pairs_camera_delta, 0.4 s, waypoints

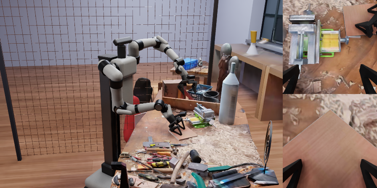R 279 253 1769, 65 76 0, -37 32 -87, 89. L 356 -10 1914, 20 95 -25, -95 13 -28, 90. Base. Camera 869, 0 -94 -34

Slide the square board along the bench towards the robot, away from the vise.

R: position x=-47 y=-8 z=+23 rotation rx=-0.1 ry=-1.6 rz=-0.7 grip=+1 | base forward=+0 left=+0 turn_left=+0.0
